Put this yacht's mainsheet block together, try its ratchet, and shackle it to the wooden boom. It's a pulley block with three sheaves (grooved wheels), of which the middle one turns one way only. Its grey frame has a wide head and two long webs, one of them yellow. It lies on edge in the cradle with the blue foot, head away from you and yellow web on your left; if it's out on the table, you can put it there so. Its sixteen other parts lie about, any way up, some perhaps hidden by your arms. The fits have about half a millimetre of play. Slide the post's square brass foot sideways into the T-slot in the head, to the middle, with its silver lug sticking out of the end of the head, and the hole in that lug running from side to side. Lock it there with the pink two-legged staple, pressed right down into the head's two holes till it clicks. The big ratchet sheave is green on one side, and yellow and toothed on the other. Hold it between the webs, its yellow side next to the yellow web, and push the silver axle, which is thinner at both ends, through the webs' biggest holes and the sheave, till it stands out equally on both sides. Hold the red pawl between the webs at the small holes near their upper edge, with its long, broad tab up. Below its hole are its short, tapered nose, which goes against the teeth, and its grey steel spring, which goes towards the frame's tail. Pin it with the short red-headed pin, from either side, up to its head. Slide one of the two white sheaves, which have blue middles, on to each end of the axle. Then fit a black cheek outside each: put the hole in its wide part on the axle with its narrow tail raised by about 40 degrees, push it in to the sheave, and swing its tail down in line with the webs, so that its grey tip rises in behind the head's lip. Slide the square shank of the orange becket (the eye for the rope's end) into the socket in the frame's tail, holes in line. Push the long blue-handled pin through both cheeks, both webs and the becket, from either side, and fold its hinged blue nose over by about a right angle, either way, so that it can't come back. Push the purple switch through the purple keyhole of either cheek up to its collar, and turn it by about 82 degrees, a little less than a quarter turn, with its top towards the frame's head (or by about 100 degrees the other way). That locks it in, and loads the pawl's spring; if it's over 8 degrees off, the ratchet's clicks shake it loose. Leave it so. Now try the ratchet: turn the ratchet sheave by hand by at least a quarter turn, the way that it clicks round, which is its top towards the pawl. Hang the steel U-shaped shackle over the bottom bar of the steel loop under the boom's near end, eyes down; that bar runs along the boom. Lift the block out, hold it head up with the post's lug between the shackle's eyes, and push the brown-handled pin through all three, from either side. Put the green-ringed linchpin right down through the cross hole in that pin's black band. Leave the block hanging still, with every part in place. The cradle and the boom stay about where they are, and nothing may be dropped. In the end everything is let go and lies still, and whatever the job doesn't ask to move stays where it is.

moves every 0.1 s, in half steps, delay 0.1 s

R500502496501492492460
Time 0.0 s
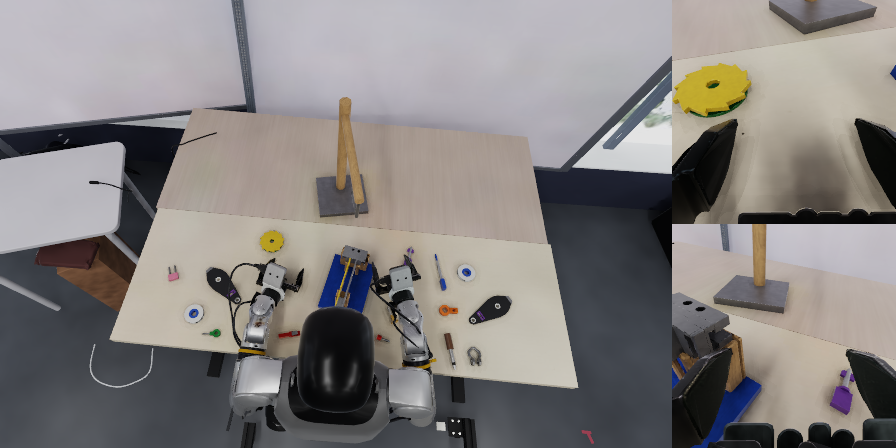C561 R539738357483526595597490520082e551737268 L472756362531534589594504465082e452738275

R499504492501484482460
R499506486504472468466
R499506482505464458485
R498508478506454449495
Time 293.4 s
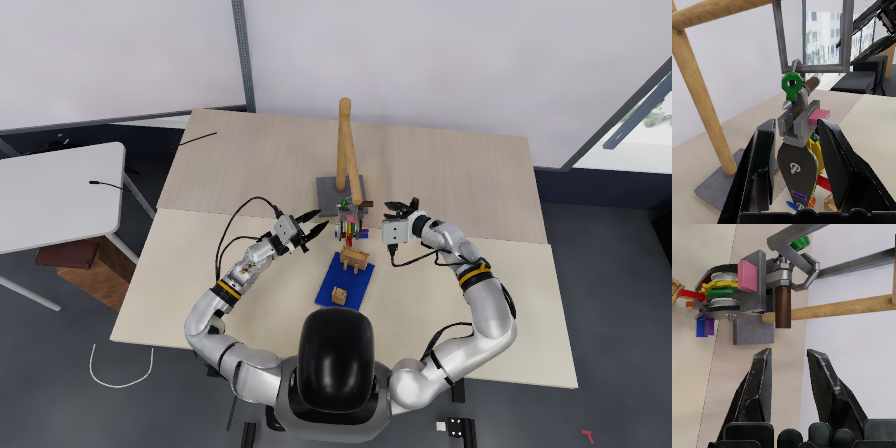C561 R533696371449552569497419559025e571668295 L497701370582492556557514419028e433710306

R503500492 L489494493
R502504496 L494492496
R500506498 L496494498
R500504498 L496494498
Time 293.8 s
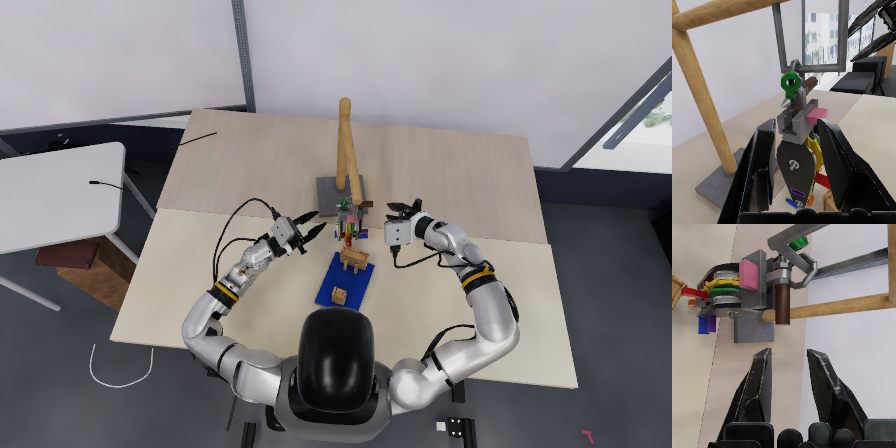C561 R534696370449552569497419559025e572668294 L496701369583492556556514419028e432710305

R500504498 L496494498
R500504498 L496496500
L498496500
hold
hold
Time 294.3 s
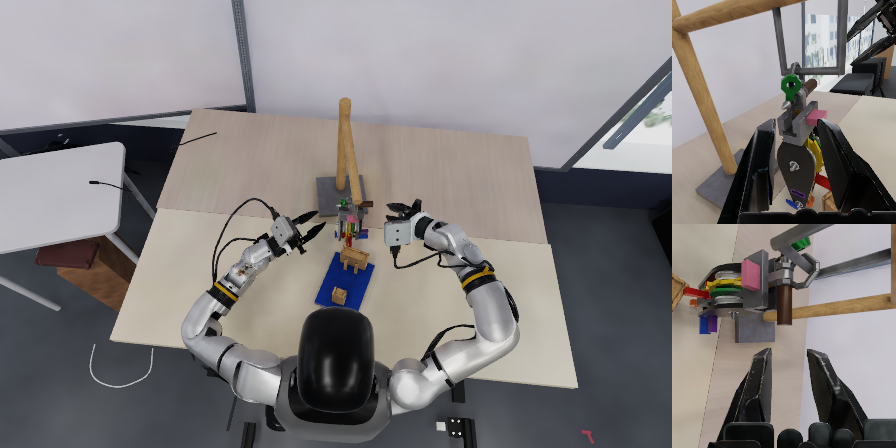C561 R534696370449552568496419559025e572668294 L496701369583491556556514419028e431709305

hold
hold
hold
hold
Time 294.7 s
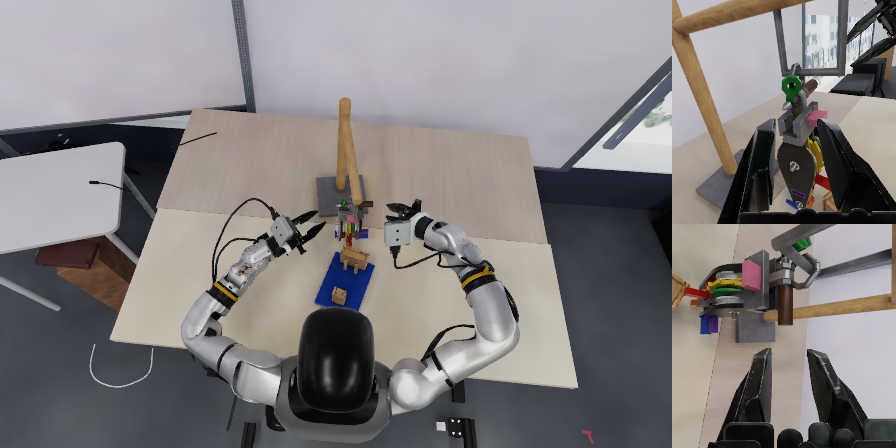C561 R534696370449553568496419559025e572668294 L496700369582491556557513419028e431709305

hold
hold
hold
hold
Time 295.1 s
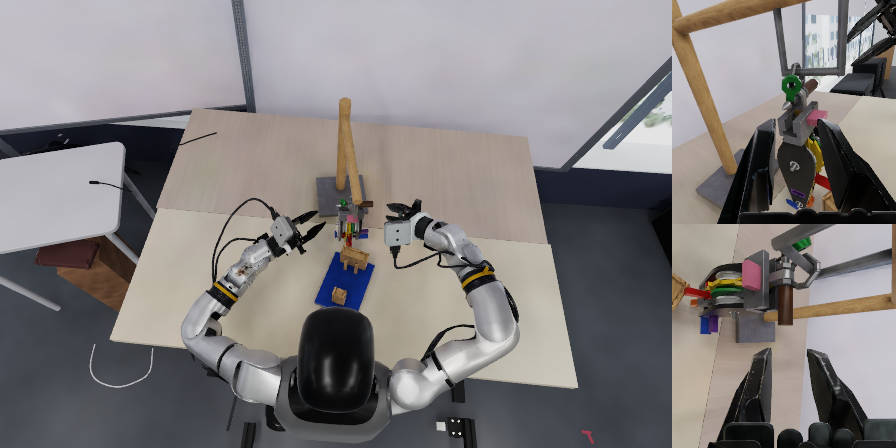C561 R534696370449553568496419559025e572668294 L496700369582491556557513419028e431709305

hold
hold
hold
hold
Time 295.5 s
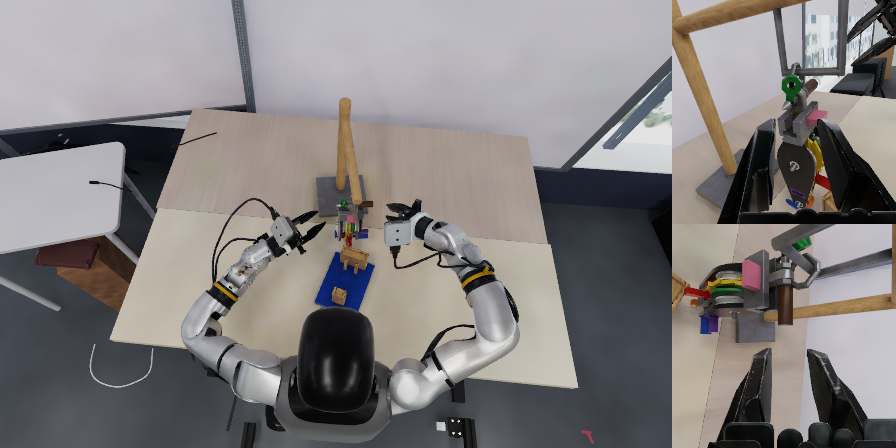C561 R534696370449553568496419559025e572668294 L496700369582491556557513419028e431709305

done
